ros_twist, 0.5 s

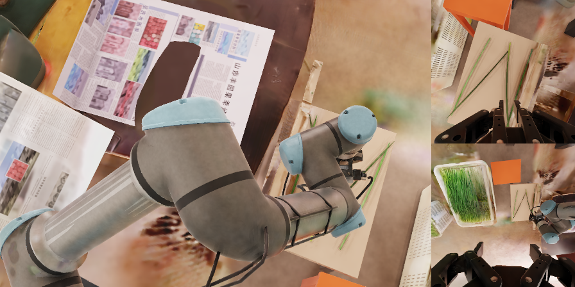R 380 -329 598, 47 4 -88, -2 100 3, 88. L 595 -43 53, 0 0 -100, -43 90 0, 22. Camera 163 53 1363, 25 13 -96, 46 -89 0

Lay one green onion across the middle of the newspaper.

right_twist: {linear: {x: 0.000, y: 0.000, z: 0.000}, angular: {x: 0.00, y: 0.00, z: 0.00}}
right_gripper: {position: 0.088}
left_twist: {linear: {x: 0.003, y: -0.005, z: -0.217}, angular: {x: 0.00, y: 0.00, z: 0.00}}
left_gripper: {position: 0.022}
